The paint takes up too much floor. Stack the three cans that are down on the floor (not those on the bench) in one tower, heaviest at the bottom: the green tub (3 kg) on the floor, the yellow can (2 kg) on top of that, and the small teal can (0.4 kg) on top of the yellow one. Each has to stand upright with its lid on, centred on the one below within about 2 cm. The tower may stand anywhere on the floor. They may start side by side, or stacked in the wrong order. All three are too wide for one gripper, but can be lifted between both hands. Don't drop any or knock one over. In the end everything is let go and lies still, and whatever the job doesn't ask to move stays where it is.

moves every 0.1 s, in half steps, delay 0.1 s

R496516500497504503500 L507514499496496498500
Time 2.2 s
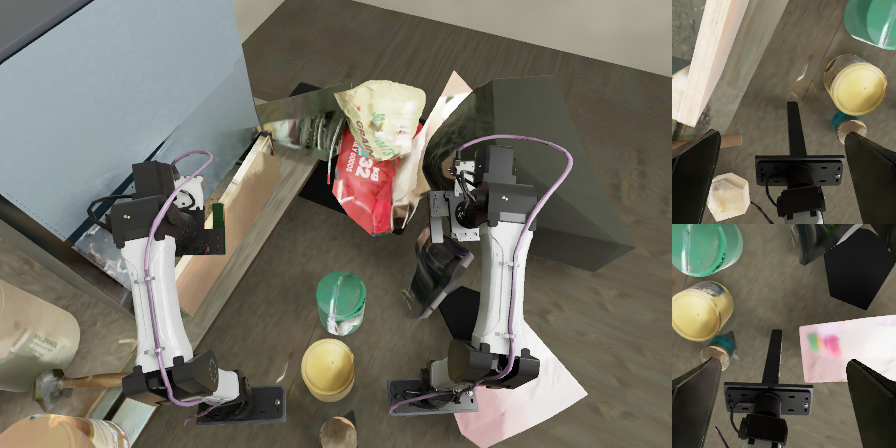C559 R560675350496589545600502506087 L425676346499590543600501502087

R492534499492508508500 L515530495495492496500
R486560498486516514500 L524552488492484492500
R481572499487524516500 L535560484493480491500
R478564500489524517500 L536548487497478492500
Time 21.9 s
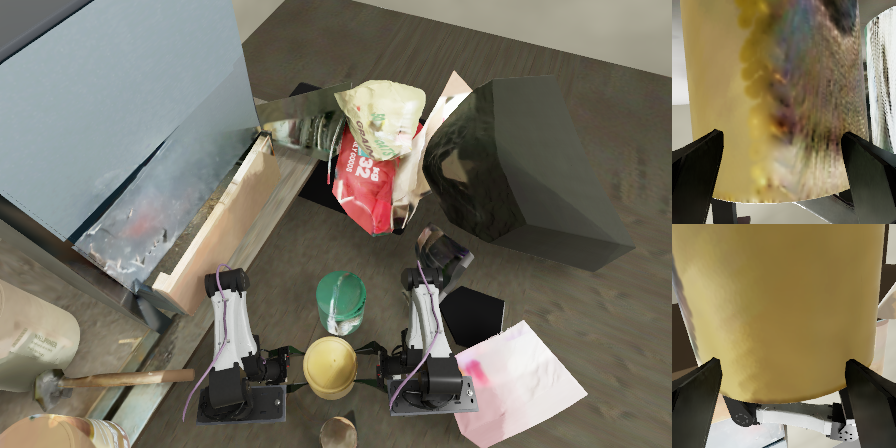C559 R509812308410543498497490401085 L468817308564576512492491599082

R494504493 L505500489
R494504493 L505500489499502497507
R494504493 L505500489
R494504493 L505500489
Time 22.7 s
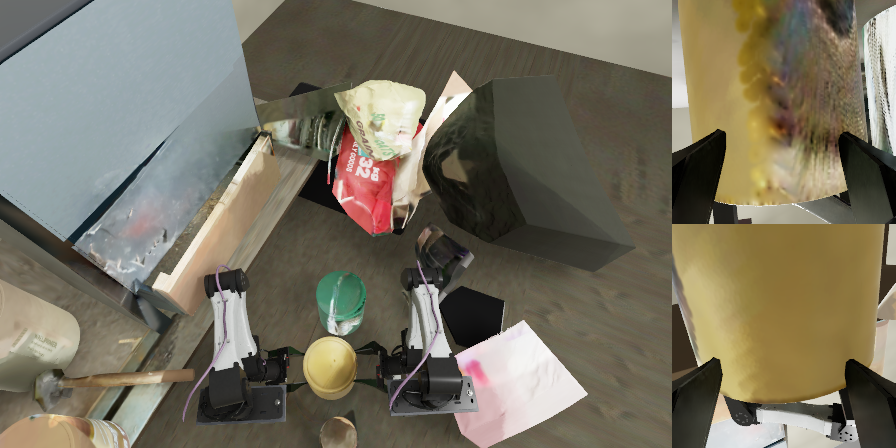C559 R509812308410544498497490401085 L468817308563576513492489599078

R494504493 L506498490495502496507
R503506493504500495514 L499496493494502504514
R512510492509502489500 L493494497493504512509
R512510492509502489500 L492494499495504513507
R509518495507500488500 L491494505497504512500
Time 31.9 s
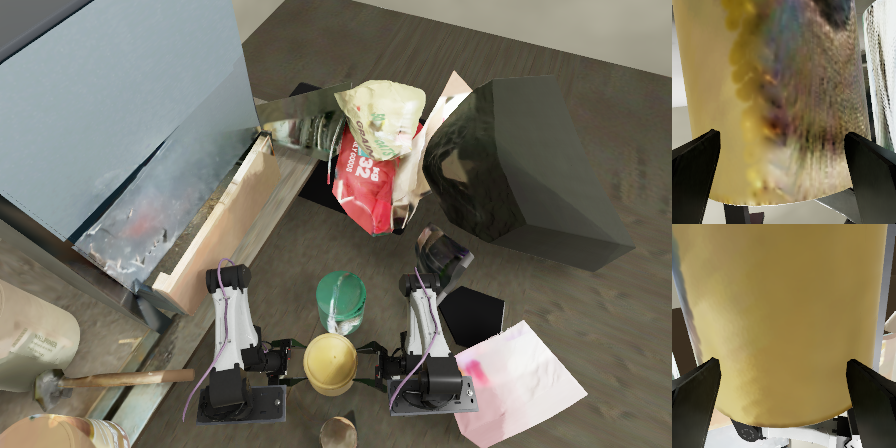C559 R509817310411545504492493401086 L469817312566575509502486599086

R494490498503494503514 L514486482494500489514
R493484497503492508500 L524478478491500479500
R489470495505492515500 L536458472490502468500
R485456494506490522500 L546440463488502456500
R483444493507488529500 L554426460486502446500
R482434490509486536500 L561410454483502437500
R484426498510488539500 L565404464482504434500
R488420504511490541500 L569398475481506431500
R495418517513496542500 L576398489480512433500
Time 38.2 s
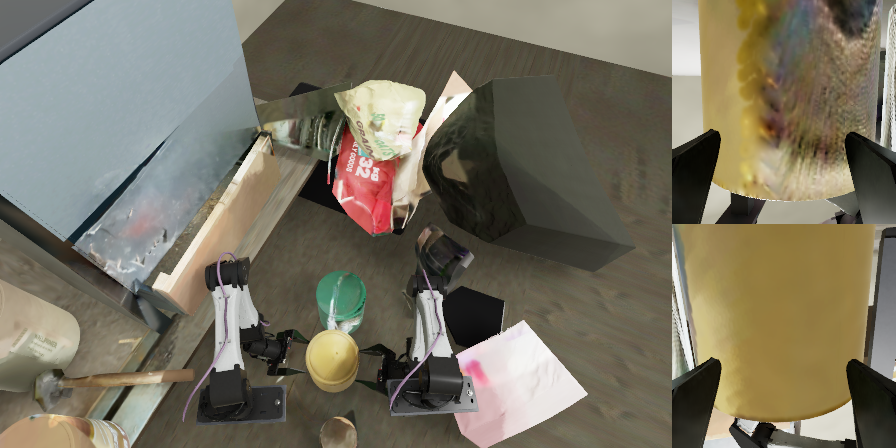C559 R513817309417554515481497402088 L470818316571569489517499599087

hold
hold
R491500507502498510500 L511500500505502493500
R483500515501496518500 L520502500508502486500
R483500515503496519500 L520502498509502484500
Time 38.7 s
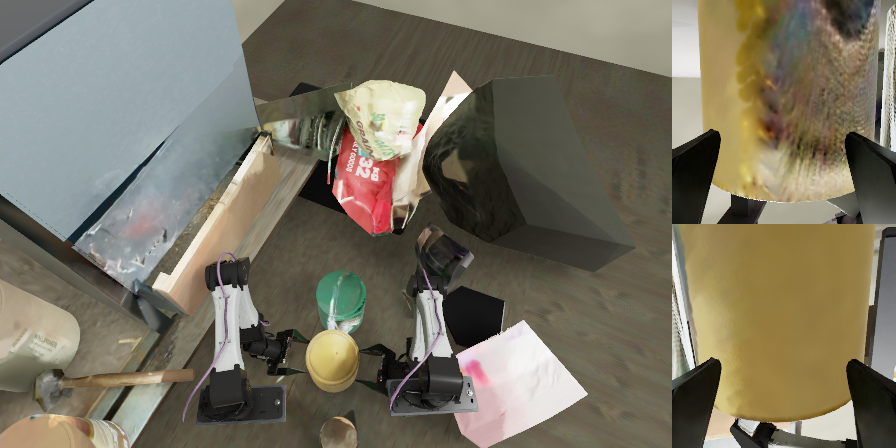C559 R513817310417554515480497402088 L470818317571570489517498599087

R479498509501496524500 L525498497508502480500
R477494499496496526500 L526490500508500475500
R481490494496496524500 L523480501506498474500
R485484494499496519500 L522472498502498475500
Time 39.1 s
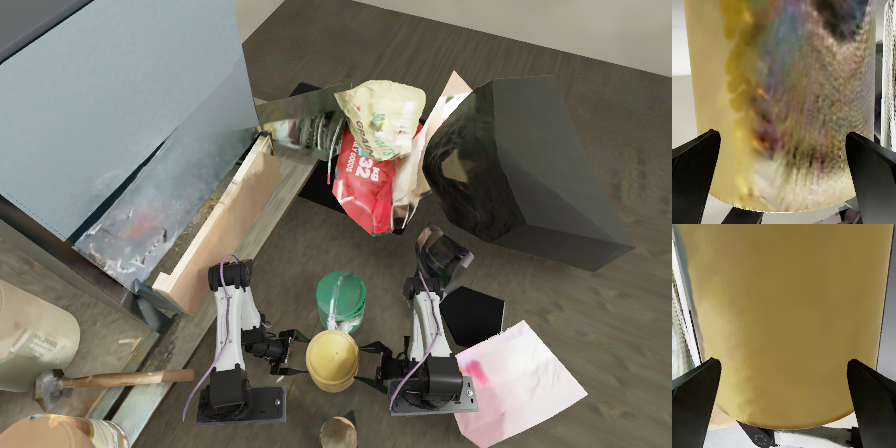C559 R511818312413548514481494402088 L471819317574567491517494598087

R492482499501498513495 L519468497498498480495
R493482501502498512495 L516466498498496480495
R493482501502498512495 L515466495497498481495
R492482503502498512500 L516468494497498481500
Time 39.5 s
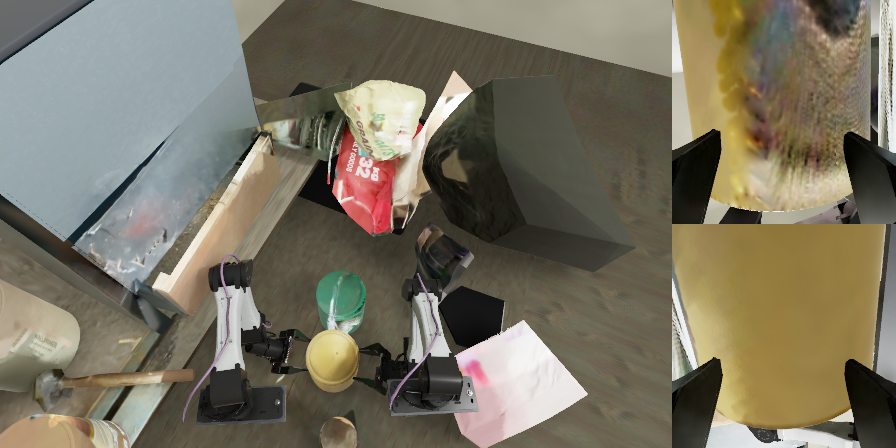C559 R511817311412546513481492402084 L472819318575565493516493598084

R494482504502498512500 L516468494497498481500
R494484504502498512500 L516468494497498481500
R494482504504498512500 L516468494497498481508
R493482501504498512500 L516468494497498481500
R492484503502498512500 L516468494497498481500
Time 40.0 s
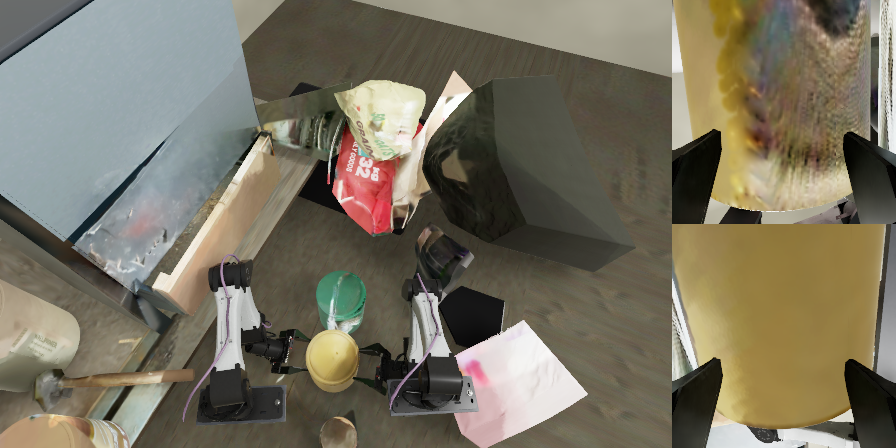C559 R511817311412546513481492402084 L472819318575565493516492598084

R494484504502498512500 L516468494497498481500
R494484504502498510500 L516470494496498483500
R494484504502498510500 L516470494496498483500
R494484504502498510500 L516470494496498483500
R494484504502498510500 L516470494496498483500
R494484504502498512500 L516470494496498483500
R494484504502498510500 L516470494496498483500
R494484504502498510500 L516470494496498483500
R494484504502498510500 L515470495496498483500
R501490509502502505504 L510476498497496486514
R505496513502504501500 L504480502498496488500
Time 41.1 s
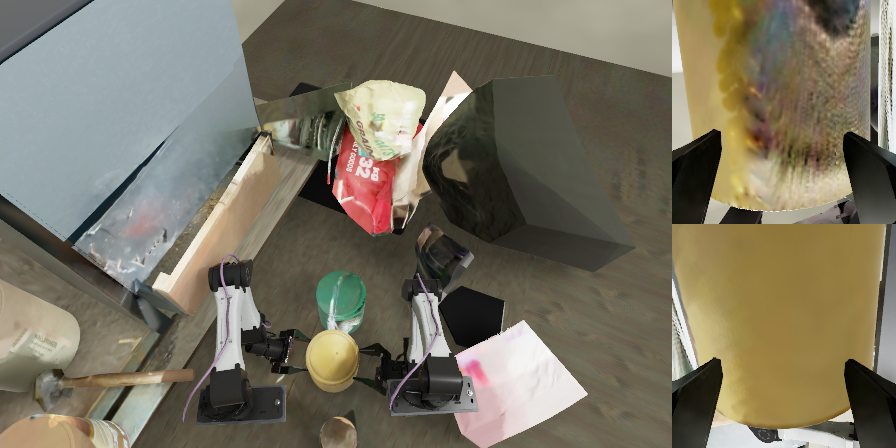C559 R511817311412546514480492402084 L472819318576565493516492598084

R509500515503506497500 L501482503498494490500
R508502512502506494500 L498488504496494494500
R506504511504504495500 L498490504495494496500
R504504510504502495500 L499492502494496498500
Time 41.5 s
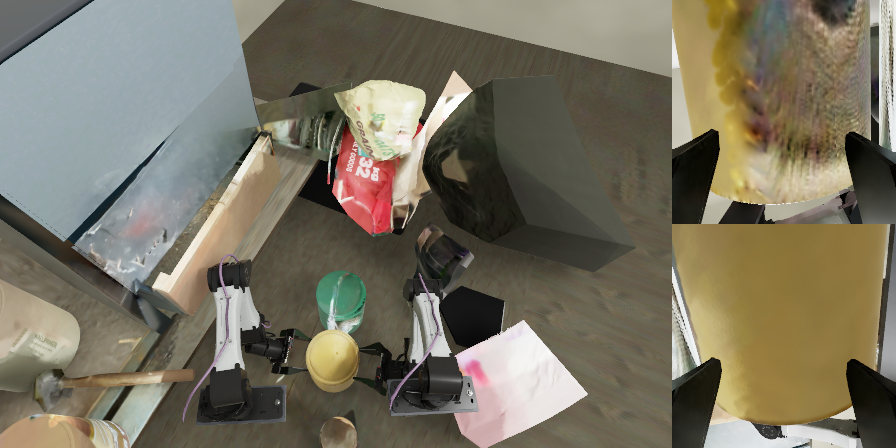C559 R511817311412546515479491403087 L472817318578563494516490598087

R501502507504500500500 L503490499493496495500
R496498505504498502500 L507488499493496495500
R496498505 L505488498493496495500
R495494502504496506500 L508486497492496494500
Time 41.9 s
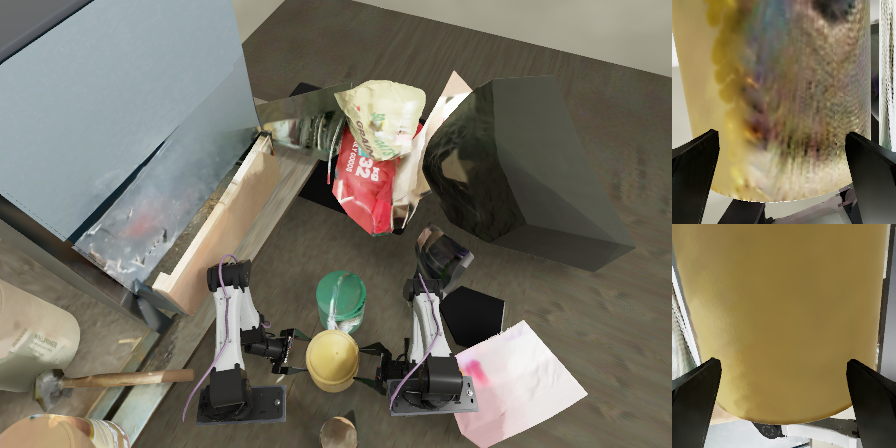C559 R511817311412546515479491403087 L472817318578562494516490598087

R491488501505494509500 L511484494492498492500
R491488501505494509500 L513482495492498492500
R491488501505494509500 L511482494492498492500
R492492503506496507500 L511482494492498492500
R494494504506496507500 L511484494492498492500
R496494505506496507500 L511482494490498492500
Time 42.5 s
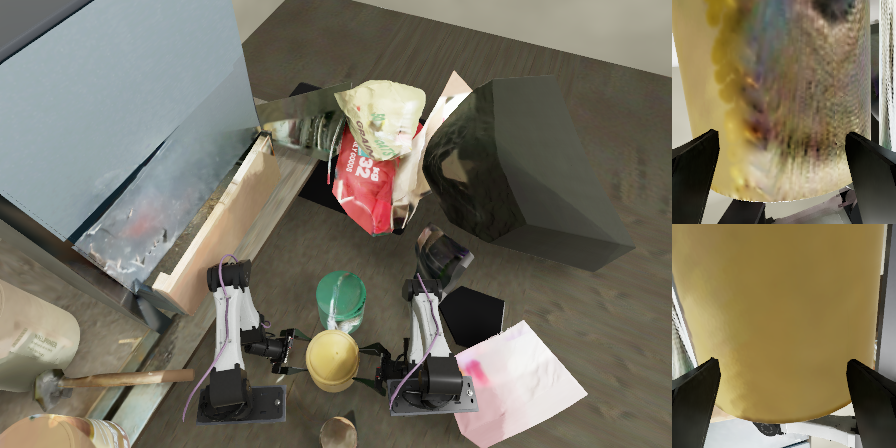C559 R510816311411544514480490403087 L472817318578562494516490598087

R496494505504496506500 L511484494490498492500
R496494505504496506500 L511484494490498492500
R496494505504496506500 L511484494492498492500
R496494505504496506500 L511484494490498492500
R496494505506496507500 L511484494490498492500
R496494505506496507500 L511484494492498492500
R496494505504496506500 L511484494492498492500
R496494505504496506500 L511484494492498492500
R496494505504496506500 L511484494492498492500
R493486501507494509500 L515478491492498488500
R489478500507494514500 L521472487492498484500
R486468496509490519500 L528458479487498475500
R484458496512488522500 L536444472481496468500
R482448492514484530500 L541432469478494460500
R480436492516482535500 L544420468475492455500
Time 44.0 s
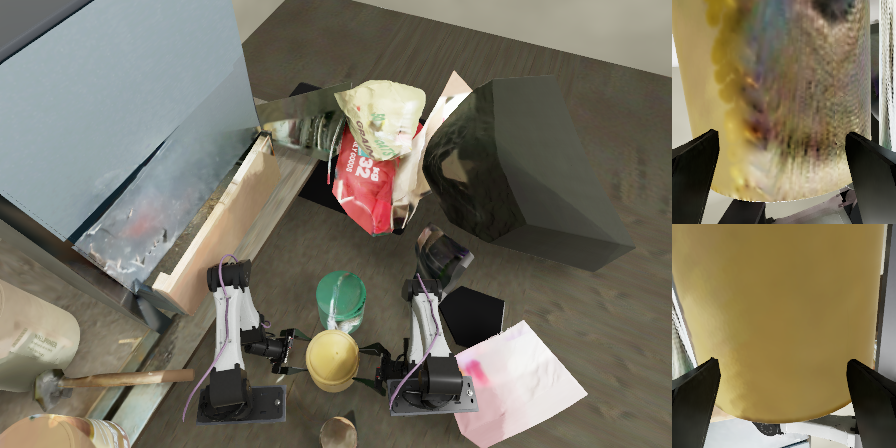C559 R510816311411544514480490403087 L472817318578562494516489598087

R480428492519480538500 L546412467473490450500
R479420489521478543500 L550402469471488445500
R479416487523478544500 L550396469470488442500
R479410487524476547500 L552390470469486439500
R481404488524478547500 L551384471468486437500
R480396490523478549500 L551376471469486435500
R484388491521480548500 L552370474469488433500
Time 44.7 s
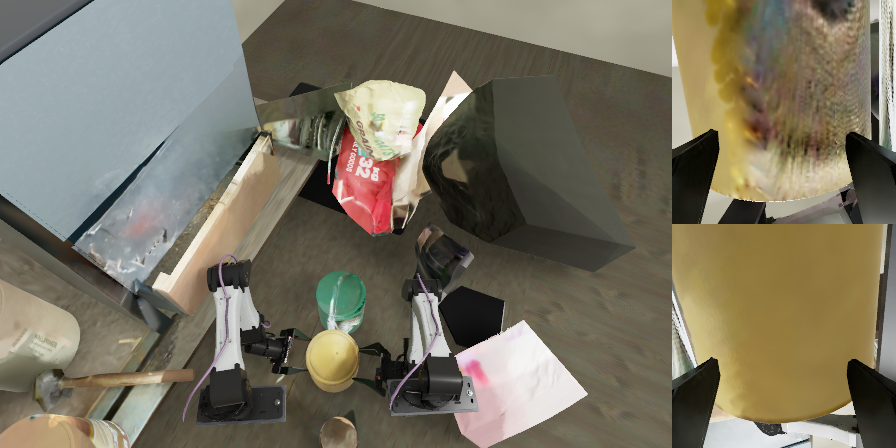C559 R510816310411544514480489403088 L472817318578562494516489598087

R485382494522482546500 L552364479471488434500
R487382495521482548500 L552362480472486432500
R488384493519482547500 L551366482472486432500
R490384487517482548500 L550372480468486430500
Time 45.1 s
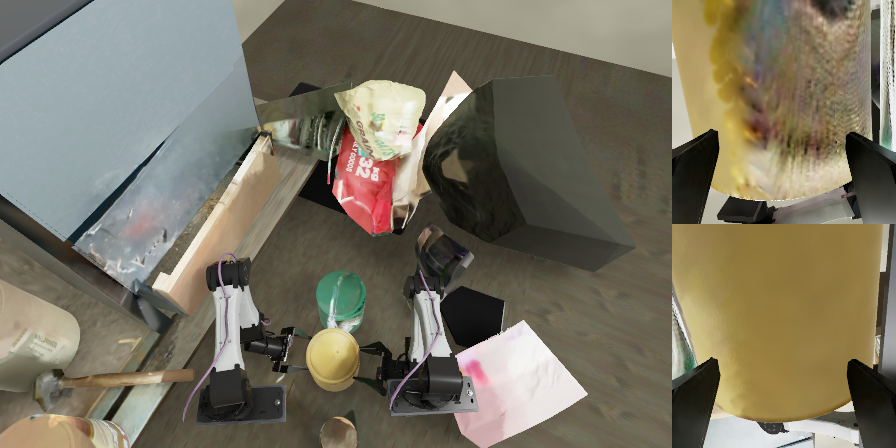C559 R511812311412544515479489403088 L473813319581559493517488598087

R492380484512484548500 L550376478465488429500
R494378484511488552500 L550380473462488430500
R494378489511492552500 L549386471461488434500
R495376491511494552500 L548394468462488436500
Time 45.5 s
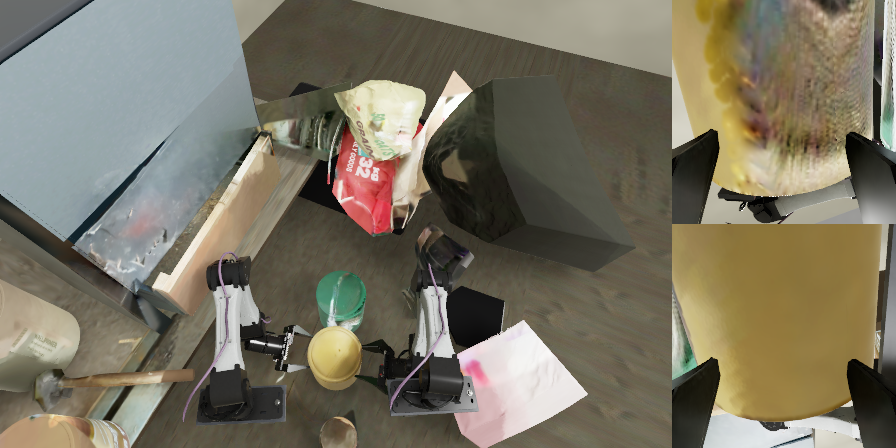C559 R513808311412545514479489403088 L475809319586550492517486598087

R495372491507496555500 L545398465458490439500
R492368492507498557500 L541396469460490444500
R500500500500500500500 L500500500500500500500
R500500500500500500500 L500500500500500500500
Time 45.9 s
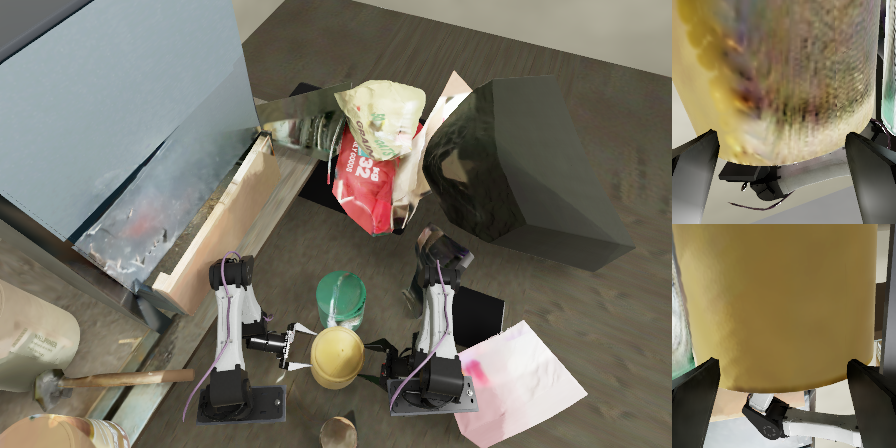C559 R515808312415550515477491403088 L477805320590543492517483597087

R498494499 L502498505
L495512511
L494522510502502510500
L492526510504502512500
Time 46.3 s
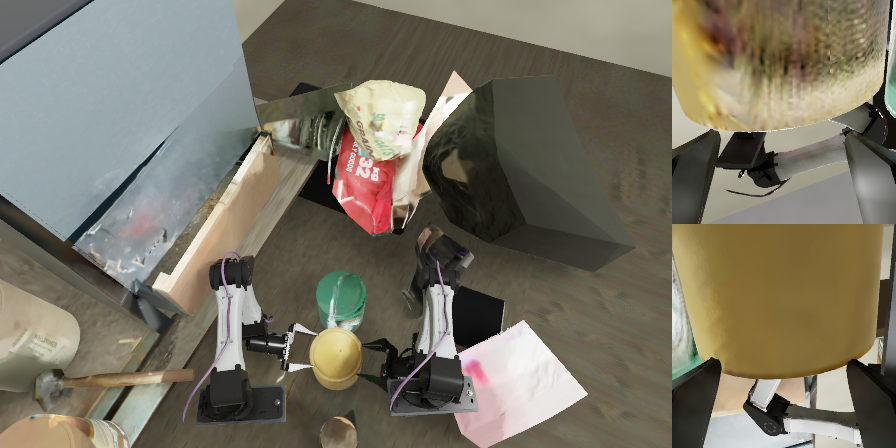C559 R514807312414548516477491403088 L478802319593537492514484598087

L492528510505502515500
L492528510505502515500
R502502496 L492528510505504513500
R500504494 L492526508505504513500
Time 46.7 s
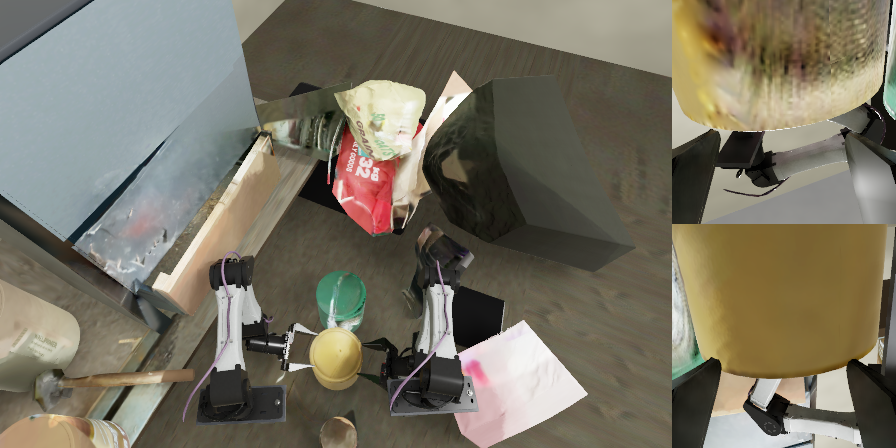C559 R515807313414548516477492403088 L478802319592538492514485598087

R500504494 L493520506506502511500
R500504494 L496512498503502508500
R500504496 L496512498504502506500
R501504498 L497510497507504505500
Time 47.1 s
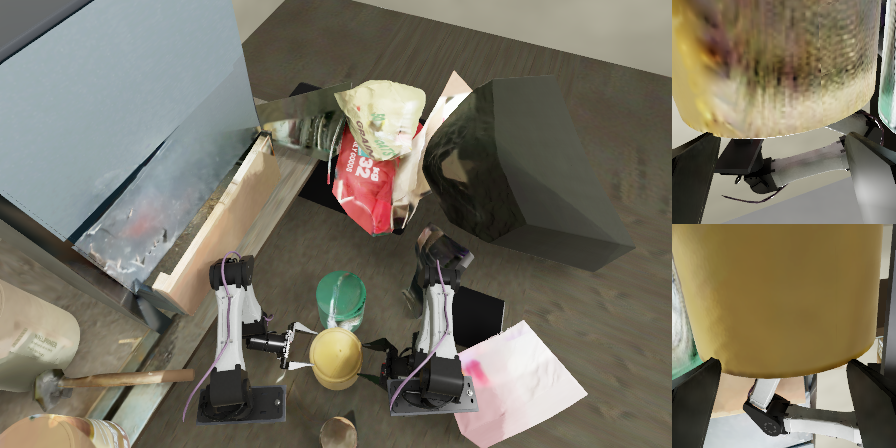C559 R514807312414548515478491403088 L478804320591540492515486598087

L497510497507504505500
L496510498507502505500
L498508499507502505500
L498508499505502504500
